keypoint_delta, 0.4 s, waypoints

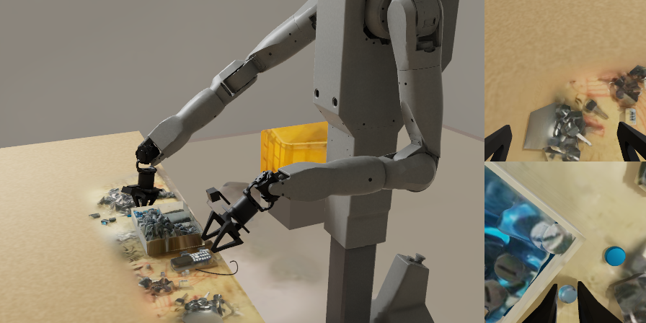R -355 860 1830, -11 97 -20, -86 1 52, 17. L -81 687 1281, -72 61 -33, -30 14 94, 89. Base. Head 0 57. Camera 874, 0 34 94, 100 0 0

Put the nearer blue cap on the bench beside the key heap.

R501500497492501504506500496 L500500500500500500500500500 B500500500
